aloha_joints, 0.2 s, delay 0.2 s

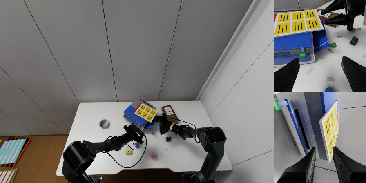R joints 10 112 -37 -38 -50 -72, 398 -121 134, 68 63 -38, 34 18 92, 31. L joints -43 96 -35 3 -24 -2, 297 18 155, 59 -60 -54, -71 -70 1, 75. Camera -84 59 985, 67 -3 -74, -3 -100 2
[-0.745, 1.678, -0.609, 0.060, -0.420, -0.035, 0.76, 0.173, 1.948, -0.648, -0.665, -0.877, -1.255, 0.31]

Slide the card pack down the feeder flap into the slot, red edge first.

[-0.738, 1.676, -0.613, 0.063, -0.465, -0.027, 0.75, 0.098, 2.048, -0.669, -0.763, -1.094, -1.427, 0.32]
